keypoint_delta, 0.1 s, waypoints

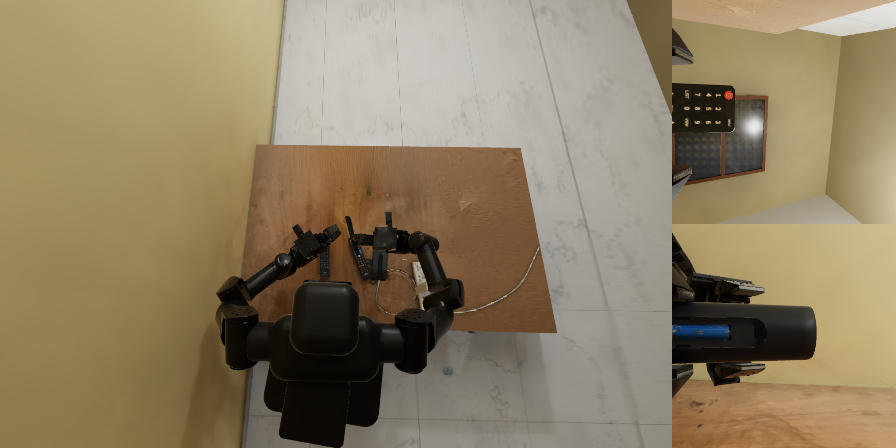R 73 1248 325, -98 16 10, 16 99 4, 44. L 3 1252 372, 81 -17 56, -17 -98 -5, 71. Camera 1509, 0 95 30, 100 1 0

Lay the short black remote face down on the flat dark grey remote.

R501497500504521502498482501 L499501500500496500502505500
